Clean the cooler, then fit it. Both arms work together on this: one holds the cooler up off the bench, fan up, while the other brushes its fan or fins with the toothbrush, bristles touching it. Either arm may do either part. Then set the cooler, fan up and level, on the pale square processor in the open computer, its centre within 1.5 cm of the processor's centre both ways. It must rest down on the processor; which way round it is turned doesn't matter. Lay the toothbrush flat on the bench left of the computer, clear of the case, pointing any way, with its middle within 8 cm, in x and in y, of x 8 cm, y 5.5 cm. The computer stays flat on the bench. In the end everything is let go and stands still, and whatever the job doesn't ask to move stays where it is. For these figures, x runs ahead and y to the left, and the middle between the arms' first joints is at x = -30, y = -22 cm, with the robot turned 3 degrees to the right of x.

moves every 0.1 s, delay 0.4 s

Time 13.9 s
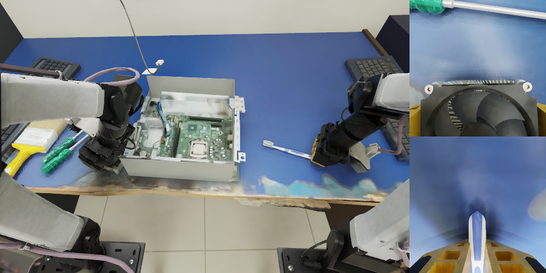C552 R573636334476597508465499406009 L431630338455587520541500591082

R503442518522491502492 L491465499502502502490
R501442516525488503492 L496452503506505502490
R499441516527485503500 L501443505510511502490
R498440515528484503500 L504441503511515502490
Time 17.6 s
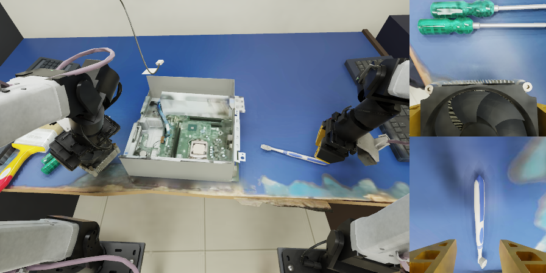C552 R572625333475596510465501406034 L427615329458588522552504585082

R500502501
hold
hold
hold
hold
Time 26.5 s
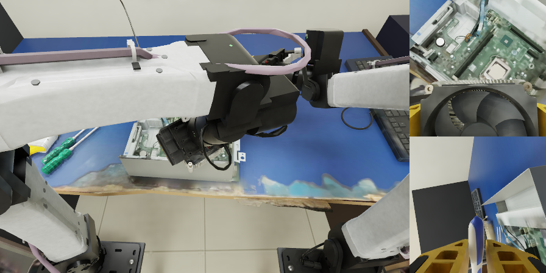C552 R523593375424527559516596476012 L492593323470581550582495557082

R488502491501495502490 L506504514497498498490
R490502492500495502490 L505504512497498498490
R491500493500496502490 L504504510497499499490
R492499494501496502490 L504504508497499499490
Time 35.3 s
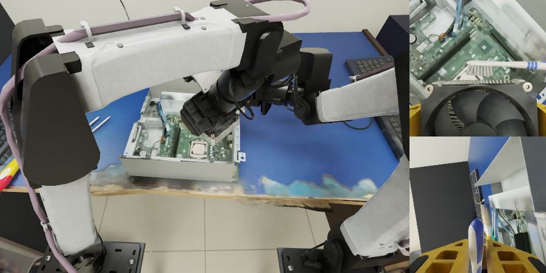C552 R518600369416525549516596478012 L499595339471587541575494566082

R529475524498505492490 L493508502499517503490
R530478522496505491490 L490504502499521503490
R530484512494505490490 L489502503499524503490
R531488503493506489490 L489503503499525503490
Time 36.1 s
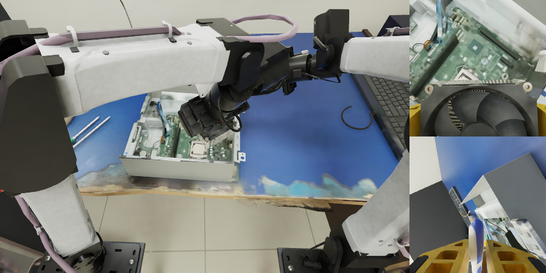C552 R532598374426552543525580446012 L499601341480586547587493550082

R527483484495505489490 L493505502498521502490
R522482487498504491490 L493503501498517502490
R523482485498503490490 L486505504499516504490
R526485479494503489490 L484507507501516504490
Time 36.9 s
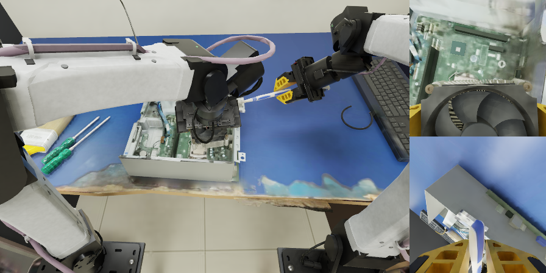C552 R545602362441575530529554421012 L499606342497588548599497511081

R525489488496504489490 L497507498500511501490
R525490483493504489490 L500511498500509499490
R522490485494504490490 L500511497499507498490
R517491488496504490490 L499511496499505498490
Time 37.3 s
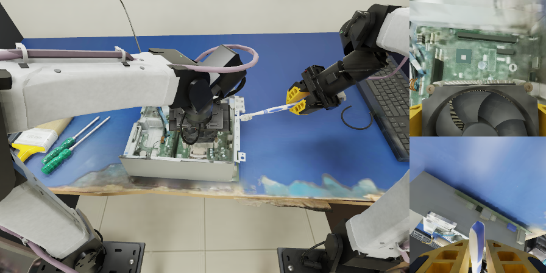C552 R552603351449585516530534411012 L494611345500587549600501498080

R512492488496504491490 L501510496499504498490
R509492487495505491490 L501509496499503498490
R508492488496505492490 L501509496499503498490
R506493492498504494490 L501507497499503498490
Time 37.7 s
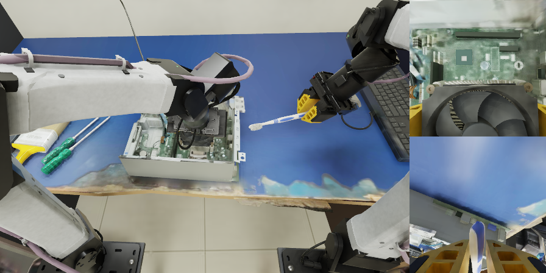C552 R557604344455589507529521407012 L493614345502587549600503492080

R504493493498504495490 L501505497498502498490
R501494492498504495490 L501504497498502498490
R499495491497503495490 L502505497499502498490
R498495490497503495490 L502505497499502498490
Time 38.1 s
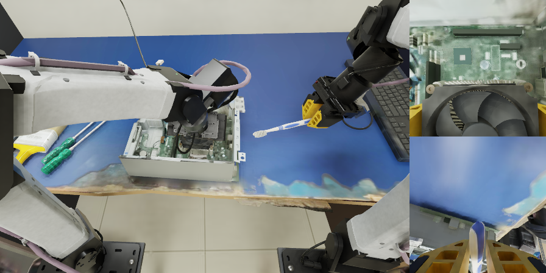C552 R560604340462592500528512405012 L493617345503587550600502490080

R499497489496504496490 L501506497498502498490
R500497491497503496490 L501505497498502498490
R500497491498503497490 L501504497498502498490
R500497493499502497490 L501504497498502498490
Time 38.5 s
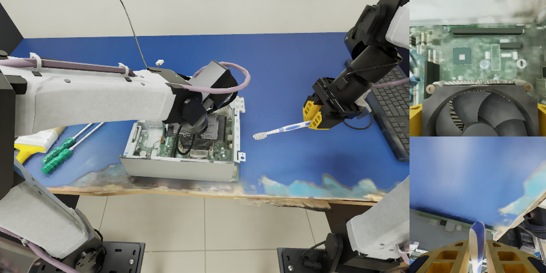C552 R560604338465594498527507404012 L493618345503587550599502490080

R501496494499502498490 L501504497
R501496495 L501504497
R501496495 L501503497
R501496496 L502503497
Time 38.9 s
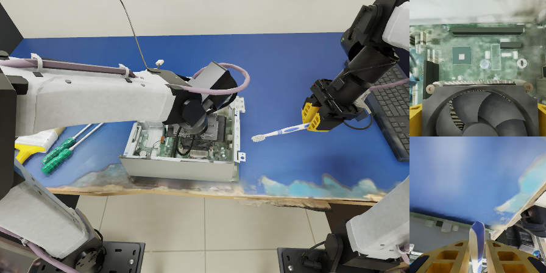C552 R559604336466594495525504403012 L493618345503587550599502490080

R501496496 L502502497
R501496496 L501501498
R501496496 L501501498
R501496496 L501501498
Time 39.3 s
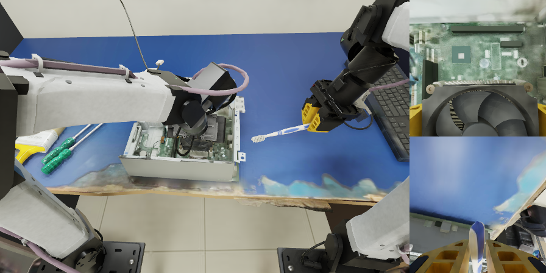C552 R559604336466594495525504403012 L493619345504587549599502490080

R501497497 L501501498
R501498498 L501501498
hold
hold
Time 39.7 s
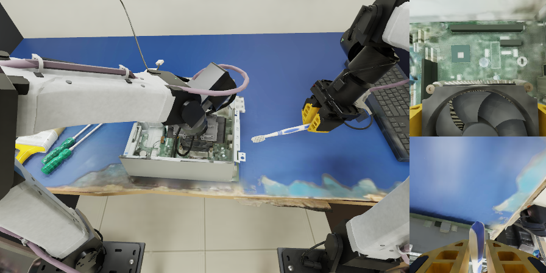C552 R559604336467594495524503403012 L493619345504587549599501490080

L501498500
L501498500
L500497501
L501502502501499500490
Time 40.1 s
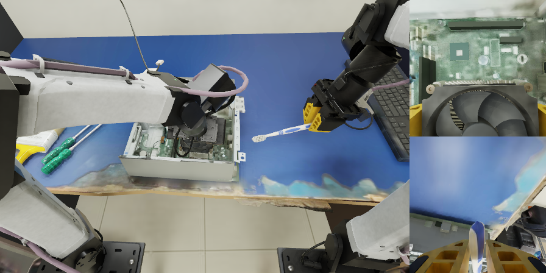C552 R559603335467594496524504403012 L493620344505587548599501489080

L502507503501497500490
L501511502
L499515500
L498518499499498503490
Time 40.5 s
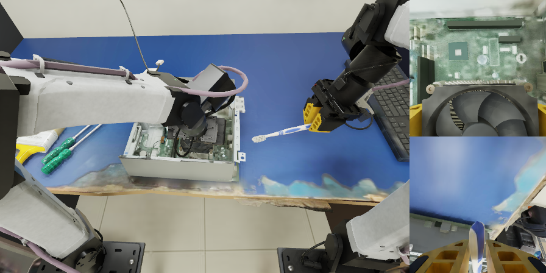C552 R559603335468595495524503403012 L493620344505588548599501488080

L498517499498498503490
L498517499499498503490
L498516499499498502490
L498516499499498503490
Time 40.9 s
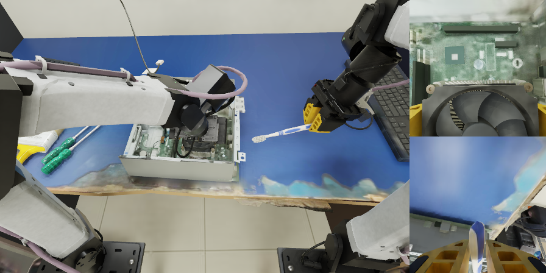C552 R559603335468595495524503403012 L495620345507586550599498489080

L497514498498498503490
L498511499499498503490
L498509499499498502490
L498509499499498502490
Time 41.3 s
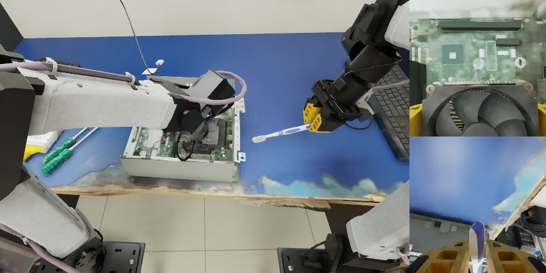C552 R559603335468595495524503403012 L495623345507586550599498489080

L498509499499498502490
L498509499499498502490
L499508499499498502490
L498508499499498503490
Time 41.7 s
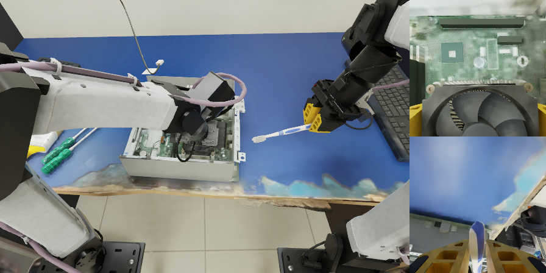C552 R559603335468595495524503403012 L494624345507587549599499489080

L498508499499498502490
L498508499499498502490
L498508499499498503490
L499508499499498502490
L499508500499498502490
L499508500499498502490
L499508499499498502490
L499508499499498502490
L499508499499498502490
L499508500499498502490
L499508500499498502490
L499506500
L499505500
L499505500
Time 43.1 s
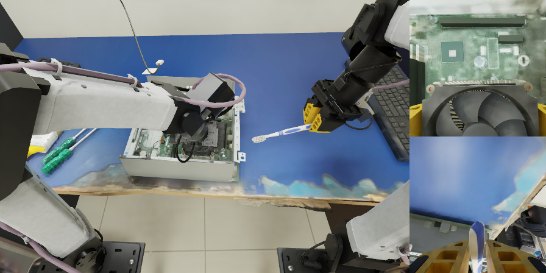C552 R559603335468595495524503403012 L494625345507587549599499489080

L499505500
L499505500
L499505500
L498505500
L498505501
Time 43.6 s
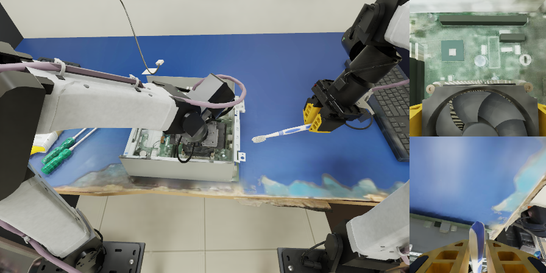C552 R559603335468595495524503403012 L494625345506587549599499489080

L499505500
L499505500
L499505500
L499505500
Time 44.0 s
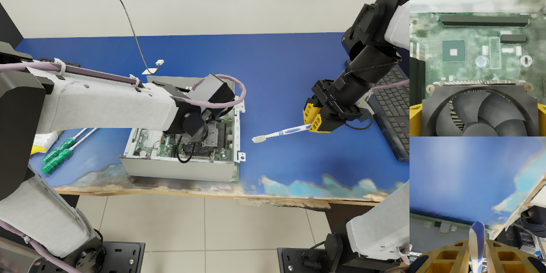C552 R559603335468595495524503403012 L494625345506587549600499490080

L499505500
L499504500
L499504500
L499504500
L499502500499500502515
L500501500499500502515
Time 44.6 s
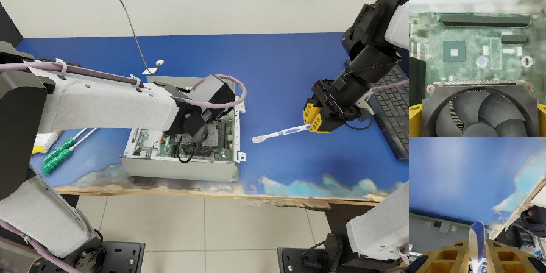C552 R559603335468595495524503403012 L494625345505587550600499491080

L501496500499501501513
L503488500
L506472502
L509459503502503498500
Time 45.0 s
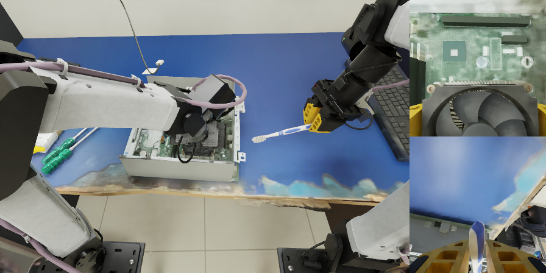C552 R559603335468595495524503403012 L494626345505587550600499491080

L511449502505507498500
L513442501508512498500
L516439498510519500460
L517441495512523502460
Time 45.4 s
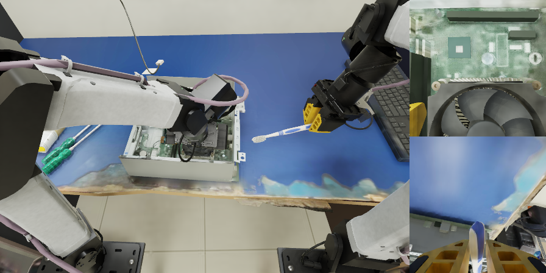C552 R559603335468595495524503403012 L493625345501588547600504492093

L517444493512526503471
L516446491512527505490
L521452489513528505495
L526457486513529505500
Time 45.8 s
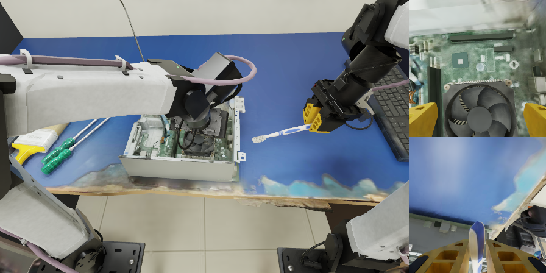C552 R559603335468595495524503403012 L495612345504585552598505483063

L532466482513529505500
L536471480513528505500
L538474478513527505500
L537476478513527505500
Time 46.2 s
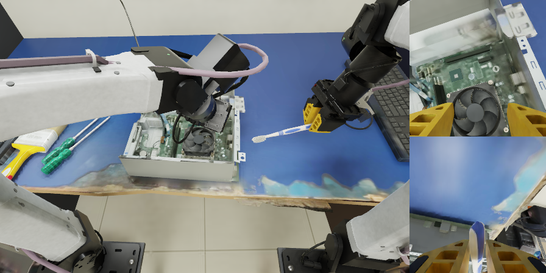C552 R559603335468595495524503403012 L501600343513580559591514461044

L538477478513527505500
L538480477513527506500
L538482477513527507500
L539484477513526508500
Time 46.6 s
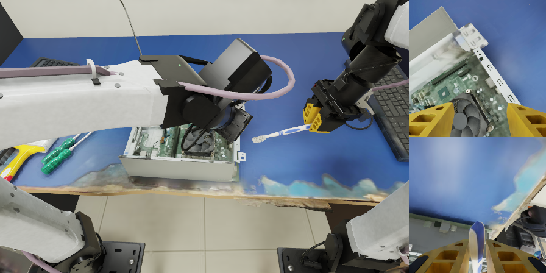C552 R559603335468595495524503403012 L512595337526574562576524440044

L539486479512526508500
L537488481512525507500
L527489486509520505500
L523494489508519505500
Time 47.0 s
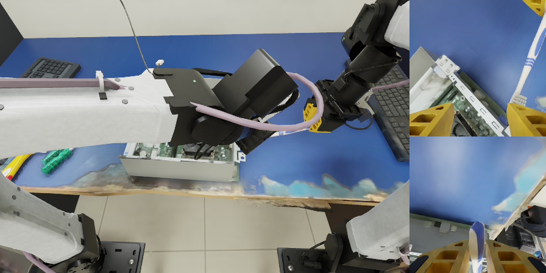C552 R559603335468595495524503403012 L523592332537568564560535428044

L522497491507518503500
L522500491505518503500
L518505490504517505500
L515507490502515505500
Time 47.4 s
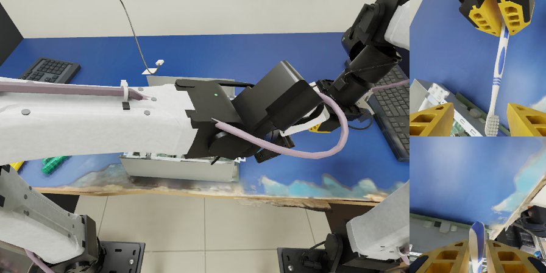C552 R559603335468595495524503403012 L534591327546563562540548422044

L512507491502514504500
L511506492501512502500
L509507493501512502500
L507512493500511504500
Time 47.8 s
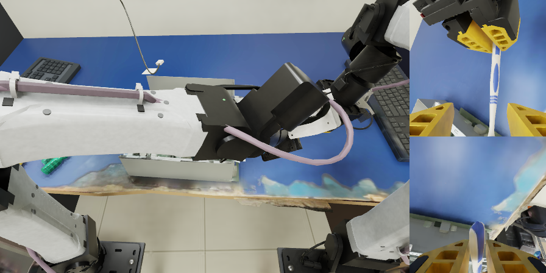C552 R559603335468595495524503403012 L540591327552560561530554422044

L505512492500510504500
L504510493499508503500
L502507493499507502500
L501505494499506502500
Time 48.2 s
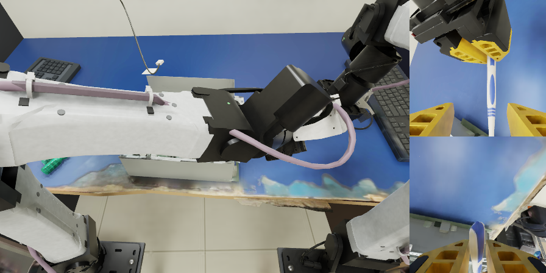C552 R559603335468595495524503403012 L543591327556558560524558422044

L500505494498505502500
L500505494498505502500
L500505494498505502500
L500505494498505501500
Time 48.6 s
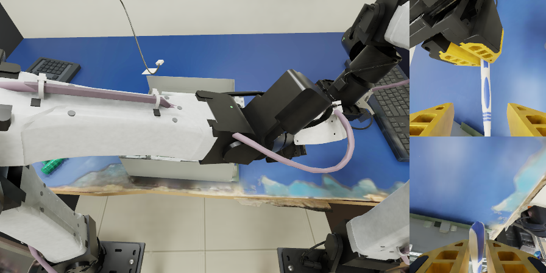C552 R559603335468595495524503403012 L544593327557558558520559422044

L500505494498505501500
L500505494498505502500
L500504494498505502500
L500504494498504501500
L500504494498504501500
L500504494498504501500
L500504494498505501500
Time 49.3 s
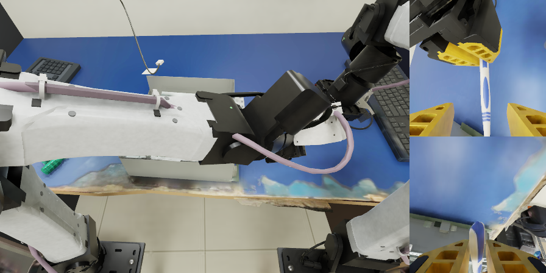C552 R559603335468595495524503403012 L544593327557558558519559422044

L500511500498502500500
L500516504499500498500
L499520506
L496521506
L496517505
L496513504497501500500
L497511500497502501500
L498511500497503501500
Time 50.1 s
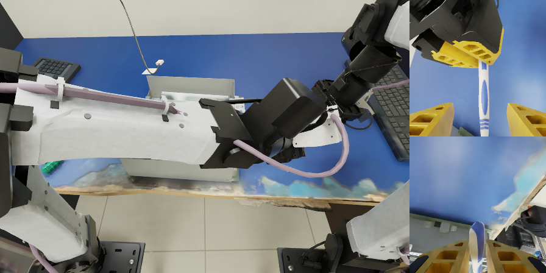C552 R559603335468595495524503403012 L545596329558556559522560423044

L498511500497503500500
L498512501497503501500
L498513500497504501500
L499510499498504501500
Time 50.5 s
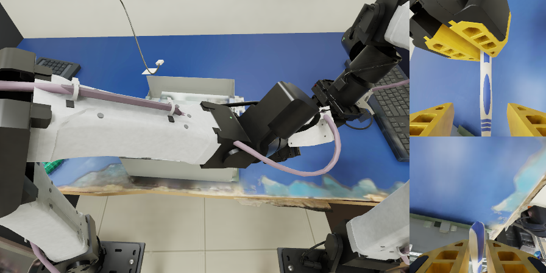C552 R559603335468595495524503403012 L544599331556556561523560423044

L499508497498504501500
L499506496498504501500
L499505496498504501500
L499505496498504501500
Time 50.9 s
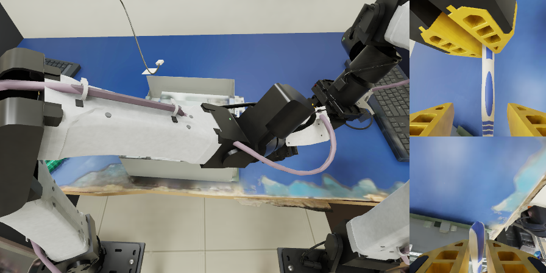C552 R559603335468595495524503403012 L544601333556556561524559423044

L499505496498504501500
L499505496498504501500
L499505496498504501500
L500505496498504501500
L500503496498504501500
L501501497499503501500
L500500498
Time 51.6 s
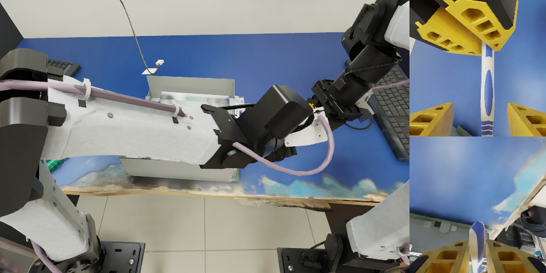C552 R559603335468595495524503403012 L543602333556556561524559423044

hold
hold
hold
hold
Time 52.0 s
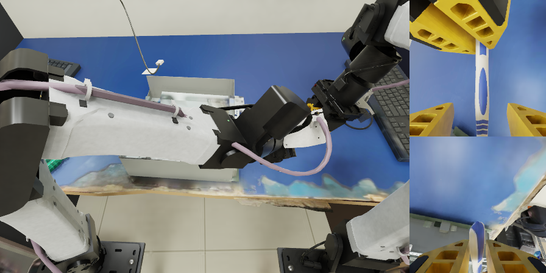C552 R559603335468595495524503403012 L543603332557557559522558422044

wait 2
L501498499
L500498499
L500497500
L500497500500500499460
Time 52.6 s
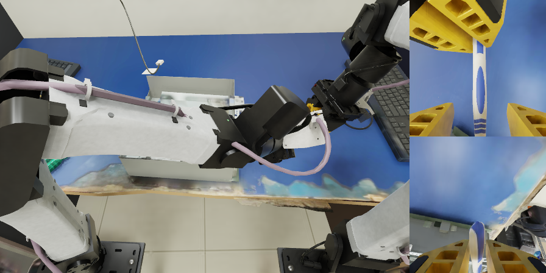C552 R559603335468595495524503403012 L543603332557558558521558421044

L500497500500500499460
R500500500500500500524 L500497501500500499480
R500500500501500500524 L500497500500500499490
R500500500501500500517 L500497500500500499491
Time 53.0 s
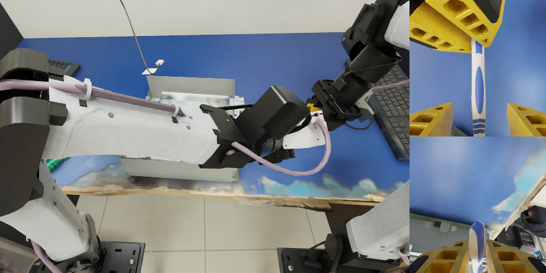C552 R559603335468595495524503403012 L543604332557558558521558421032

L500497500500500499490
L500497500
L500497500
R503499501500500497500 L496495499
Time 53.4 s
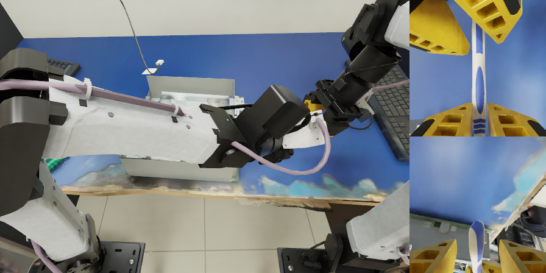C552 R559603335468595495524503403034 L543604332557558558521558421010

R506498502501500495500 L491494498
R513495505502499491500 L480489495500498499491
R520492507503499487500 L471482492499497497491
R524489510505499484500 L466475490497494493491
